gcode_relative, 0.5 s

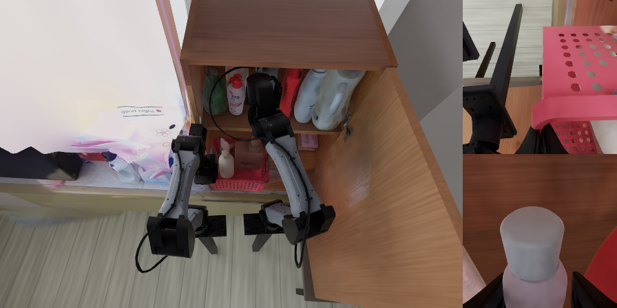R 354 -112 387, 93 -20 -32, -21 -98 2, 45. L 139 67 145, -3 -31 -95, 99 -10 1, 3. Camera -196 11 972, 46 -1 -89, -5 -100 -1

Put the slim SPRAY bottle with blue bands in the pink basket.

T1 G91 G1 X0.4 Y0.2 Z-0.5 A-0.1 B0.1 C-0.1 S33.4
T2 G91 G1 X0.0 Y0.0 Z0.0 A0.0 B0.0 C0.0 S0.0
